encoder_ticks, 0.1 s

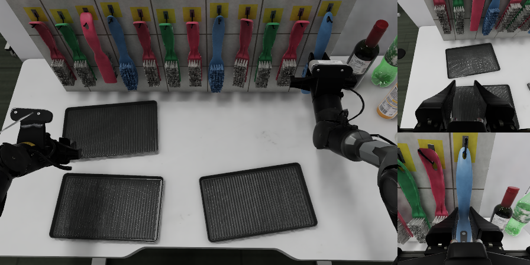R joints 13 114 -56 18 -47 -13, 529 -245 203, 100 -1 -10, -1 -100 0, 22. L joints 13 73 -40 -21 29 31, 310 336 168, 56 -4 -83, -7 -100 1, 38. Camera -6 -2 853, 46 4 -89, 3 -100 -3
2200,3347,1407,2248,1513,1897,22,2195,2875,1594,1810,2375,2406,38

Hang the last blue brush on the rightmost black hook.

2199,3347,1406,2248,1513,1897,0,2190,2875,1595,1814,2376,2401,36
